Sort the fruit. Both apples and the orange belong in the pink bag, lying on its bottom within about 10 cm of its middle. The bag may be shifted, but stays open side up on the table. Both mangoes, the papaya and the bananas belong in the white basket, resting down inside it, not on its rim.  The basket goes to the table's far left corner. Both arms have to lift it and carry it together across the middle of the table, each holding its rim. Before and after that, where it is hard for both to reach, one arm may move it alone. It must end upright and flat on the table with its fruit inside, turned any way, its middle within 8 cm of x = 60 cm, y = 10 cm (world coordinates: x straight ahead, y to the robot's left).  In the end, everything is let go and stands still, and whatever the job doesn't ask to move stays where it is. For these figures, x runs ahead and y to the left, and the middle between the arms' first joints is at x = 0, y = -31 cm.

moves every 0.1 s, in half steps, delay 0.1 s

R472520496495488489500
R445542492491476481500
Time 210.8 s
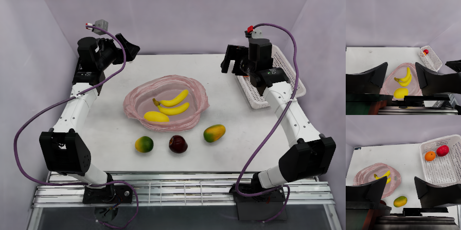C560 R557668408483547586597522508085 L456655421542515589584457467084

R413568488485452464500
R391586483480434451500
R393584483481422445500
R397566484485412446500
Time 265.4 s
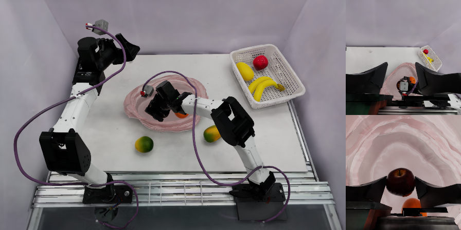C560 R476734397439571537541489590084 L456656421542515589584457468084

hold
R514462490
R525426479
R544372462499490496500
R557318449499480494500
R558286431498462488500
R557284425494448481500
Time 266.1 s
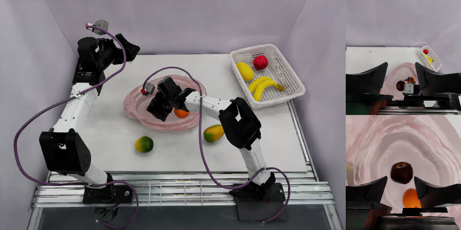C560 R480717391440573532535488593084 L456656421542515589584457468084

R520354384489436474500
R492434335481428463500
R469502298473424458500
R447524283473420458500
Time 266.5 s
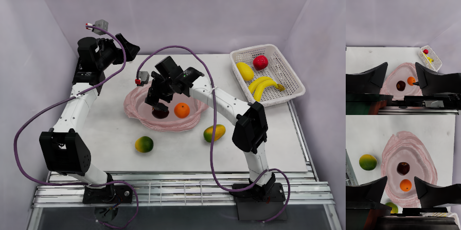C560 R477694378439577516507485599084 L456656421542515589584457468084

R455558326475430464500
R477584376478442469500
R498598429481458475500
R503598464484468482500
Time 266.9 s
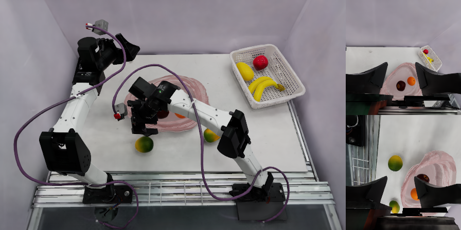C560 R466703356448585493476494597084 L456656421542515589584457468084

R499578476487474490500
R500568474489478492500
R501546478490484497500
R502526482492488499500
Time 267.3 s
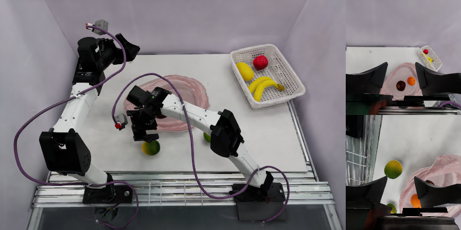C560 R466714355454588485467499594084 L456656421542515589584457468084

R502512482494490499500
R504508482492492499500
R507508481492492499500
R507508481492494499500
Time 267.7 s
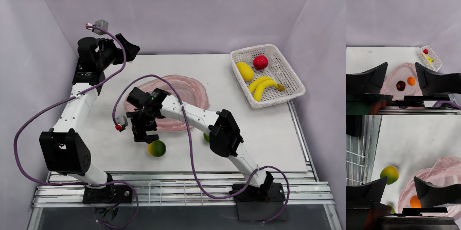C560 R465716355454587484465498594084 L456656421542515589584457468084

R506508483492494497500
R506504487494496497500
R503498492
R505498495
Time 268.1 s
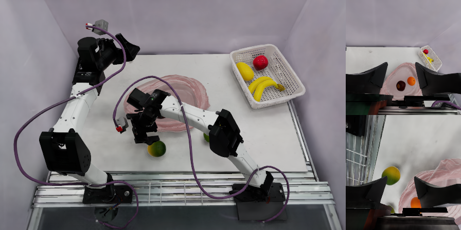C560 R466717353455587481462501593084 L456656421542515589584457468084

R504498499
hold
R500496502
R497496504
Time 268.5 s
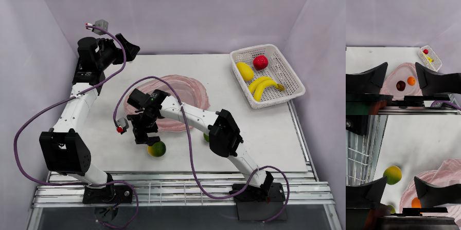C560 R467717352456587479462503592084 L456656421542515589584457468084

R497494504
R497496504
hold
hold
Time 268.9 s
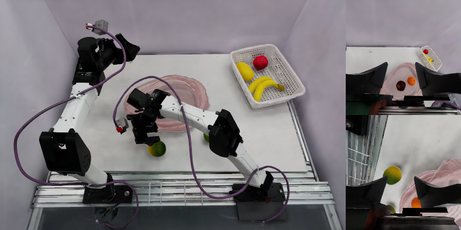C560 R466717352456587479462503592084 L456656421542515589584457468084

R519514491502508500500
R541530477502516500500
R563542466502522500500
R559520470507528507500
R521486495514524516500
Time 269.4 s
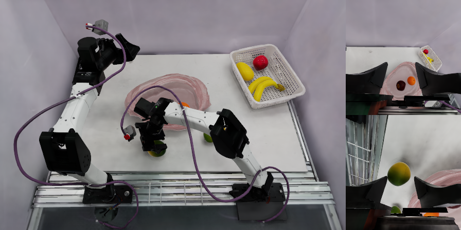C560 R478728345462590477468511594084 L456656421542515589584457468084

R494470511516518518500
R481470520514512516500
R490482515511508510500
R499486510507506505500
